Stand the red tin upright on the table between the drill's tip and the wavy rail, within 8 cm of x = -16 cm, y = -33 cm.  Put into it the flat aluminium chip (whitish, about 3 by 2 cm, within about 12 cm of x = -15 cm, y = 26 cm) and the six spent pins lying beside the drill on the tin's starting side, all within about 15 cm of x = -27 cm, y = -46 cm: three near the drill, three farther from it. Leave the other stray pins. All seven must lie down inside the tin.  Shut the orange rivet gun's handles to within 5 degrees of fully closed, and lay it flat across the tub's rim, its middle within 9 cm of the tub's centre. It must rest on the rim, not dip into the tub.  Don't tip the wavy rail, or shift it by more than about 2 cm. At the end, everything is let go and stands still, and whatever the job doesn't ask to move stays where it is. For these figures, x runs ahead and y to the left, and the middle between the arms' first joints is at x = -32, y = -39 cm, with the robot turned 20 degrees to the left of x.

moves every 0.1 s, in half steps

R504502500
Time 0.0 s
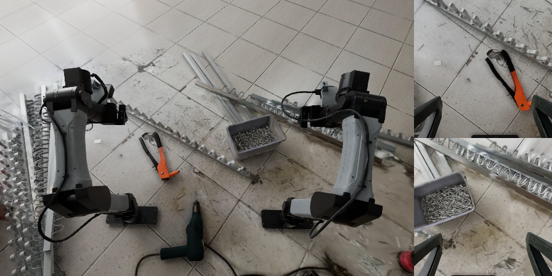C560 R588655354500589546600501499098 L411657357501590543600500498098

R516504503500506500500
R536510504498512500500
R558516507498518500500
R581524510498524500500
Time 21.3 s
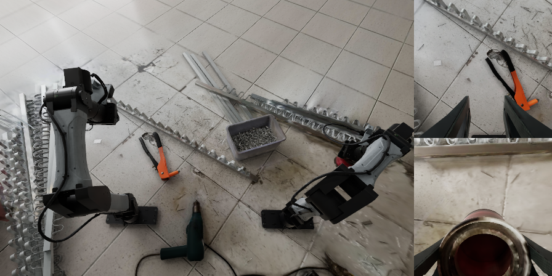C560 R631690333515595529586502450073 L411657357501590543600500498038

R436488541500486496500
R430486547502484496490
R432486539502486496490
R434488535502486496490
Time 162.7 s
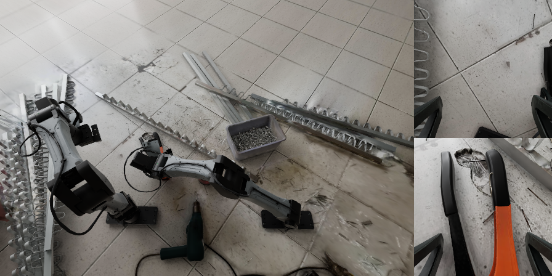C560 R438726353478572566594497534097 L379683345491597522592500540098

R500506500
R500506500
R500506500
R500506500
R500506500
R500506500
R502506500
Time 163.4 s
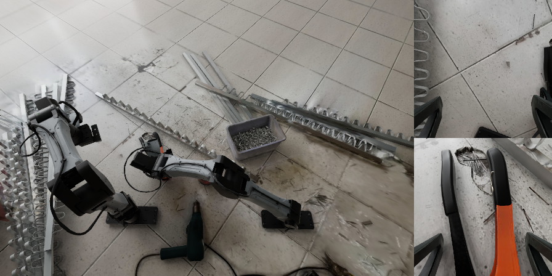C560 R438726352478573565594497535097 L379683345491597522592500540098

R502504500
hold
hold
hold
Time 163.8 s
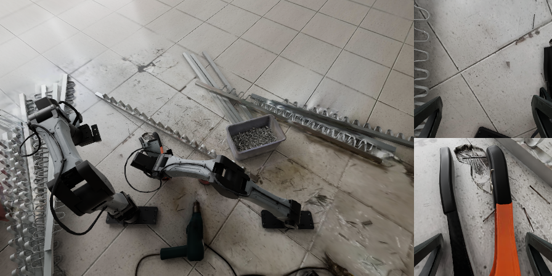C560 R438727352478573565594497535097 L379683345491597522592500540098

R500498502500500500460
R500498502500500500460
R500498500500500500460
R500498500500500500460
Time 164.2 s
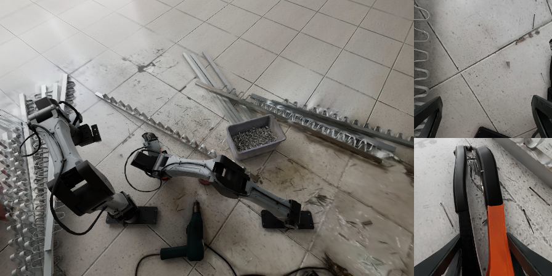C560 R438727353478573565594498535050 L379683345491597522592500540098

R500498498500500500460
R500498496500500500462
R500498496500500500462
R500498496500500500462
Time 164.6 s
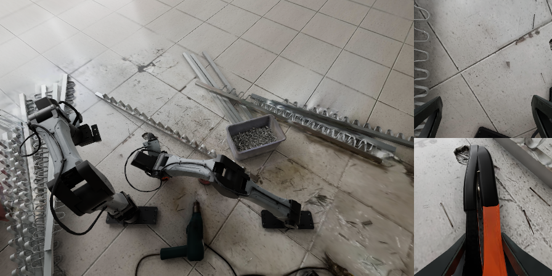C560 R438727353478573565593497535038 L379683345491597522592500540098

R500498496
R500498496
R500498496
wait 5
R502484504502502502490
R500468508506502502490
R501454512508502502490
R499440514510502504490
R499424518512502505490
R497410520514500505490
R499392522514500505490
R501372524514502507490
R503342524512502509490
